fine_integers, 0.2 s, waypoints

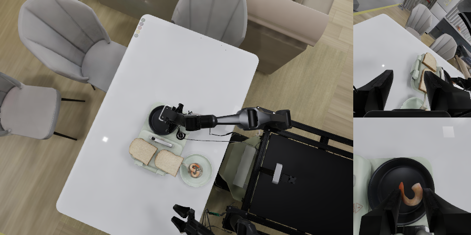R 558 -75 123, 55 -1 -83, -4 -100 -1, 36. L 345 319 234, 88 -4 -47, 23 -83 50, 56. Camera 465 22 1137, 5 -11 -99, -92 -39 0
55793,-7529,12260,30043,-570,9024,3636,34502,31894,23436,23472,6716,13854,5576

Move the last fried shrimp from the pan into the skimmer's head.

52635,-5001,12343,30144,67,9079,3408,34502,31894,23435,23466,6717,13837,5597
